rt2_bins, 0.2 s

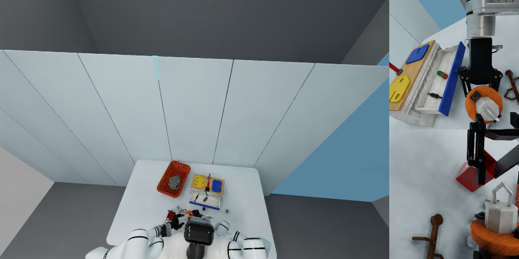R 249 21 57, 36 57 -74, 84 14 52, 30. L 200 96 112, 48 -68 -56, -83 -14 -54, 47. Camera -67 14 1340, 68 2 -73, 5 -100 2

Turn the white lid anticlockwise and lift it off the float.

0 128 128 128 128 128 128 253 137 117 118 129 128 128 59
